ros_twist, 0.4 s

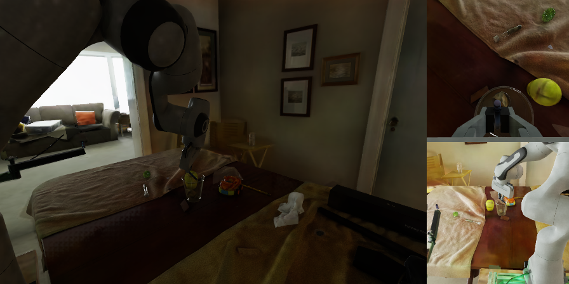R 561 231 145, -14 13 -98, 76 65 -1, 6. Camera 117 -427 480, 64 72 -27, 75 -66 0

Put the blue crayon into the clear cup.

twist: {linear: {x: -0.001, y: -0.001, z: -0.076}, angular: {x: 0.00, y: 0.00, z: 0.00}}
gripper: {position: 0.003}
